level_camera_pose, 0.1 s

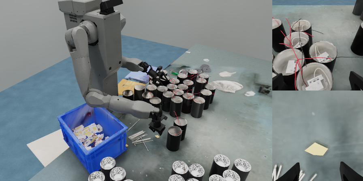R 158 1159 1142, 11 99 13, 76 0 -65, 54. L 230 949 1510, 77 38 -52, -57 0 -82, 89. Camera 1212, 0 56 83, 100 0 0
R539790536511599513576500435054 L558737628577538448443500418089

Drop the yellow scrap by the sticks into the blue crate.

R540796537511598514576501435056
